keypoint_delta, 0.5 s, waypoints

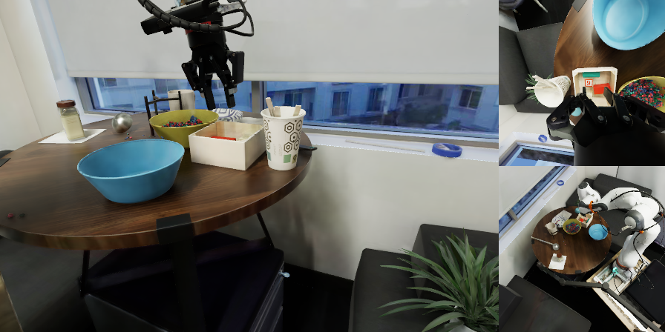R -63 126 588, 15 98 -9, -87 17 46, 48. Camera 253, -1 42 91, 100 3 0

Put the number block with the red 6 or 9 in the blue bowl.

R506528509503497500510500494
